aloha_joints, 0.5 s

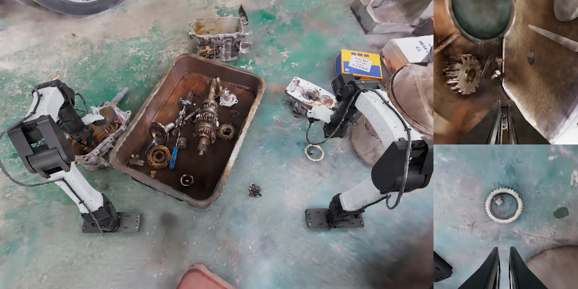R joints 3 90 77 -77 0 -60, 272 -388 151, -1 0 -100, 89 -46 -1, 12. L joints 20 108 87 -83 -2 57, 272 507 109, -24 -5 -97, -57 -80 19, 10. Camera -170 23 928, 47 0 -88, -2 -100 0
[0.354, 1.890, 1.514, -1.446, -0.034, 0.991, 0.10, 0.046, 1.579, 1.349, -1.350, 0.002, -1.046, 0.13]

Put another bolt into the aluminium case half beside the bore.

[0.356, 2.017, 1.424, -1.369, -0.072, 0.969, 0.00, 0.046, 1.579, 1.349, -1.350, 0.002, -1.046, 0.11]
